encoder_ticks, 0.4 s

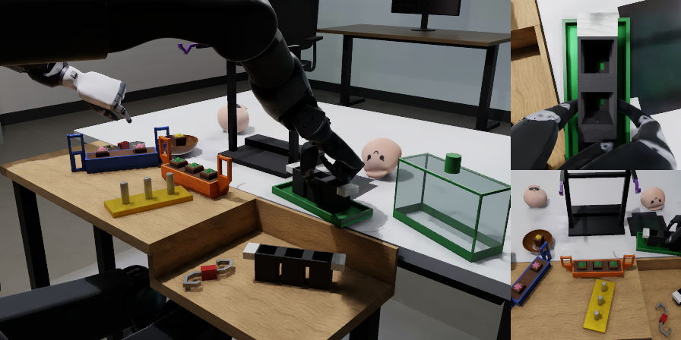R joints -85 -32 127 35 77 13 -13, 607 -229 47, 6 33 -94, 98 -18 -1, 35, tips -4 92 169, -5 145 185, -15 93 120, -33 96 122, -55 97 119. L joints -63 63 -85 32 67 -21 41, 535 342 82, 58 14 -81, 24 -97 0, 34, tips -1 109 159, -1 165 168, 8 104 106, 27 105 107, 46 109 110. Camera -155 -801 418, 67 66 -34, 70 -72 -1
1080,1679,3498,2445,2925,2198,1905,35,-4,92,169,-5,145,185,-15,93,120,-33,96,122,-55,97,119,1336,2766,1079,2411,2816,1807,2509,34,-1,109,159,-1,165,168,8,104,106,27,105,107,46,109,110

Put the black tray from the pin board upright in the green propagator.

1080,1681,3497,2446,2925,2200,1905,44,-4,92,169,-5,145,185,-15,93,120,-33,96,122,-55,97,119,1336,2766,1079,2411,2816,1807,2509,34,-1,109,159,-1,166,168,8,104,106,27,105,107,46,109,110
